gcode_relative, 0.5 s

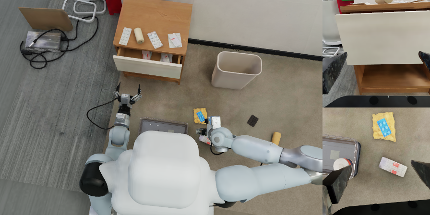R 308 -227 238, 33 7 -94, 16 -99 -2, 89. L 487 214 385, 100 -3 -8, -3 -100 -3, 101. Camera -5 9 1549, 30 2 -95, 10 -100 1

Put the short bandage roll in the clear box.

T1 G91 G1 X101.3 Y-59.6 Z-39.6 A2.1 B-12.1 C3.2 S89.8
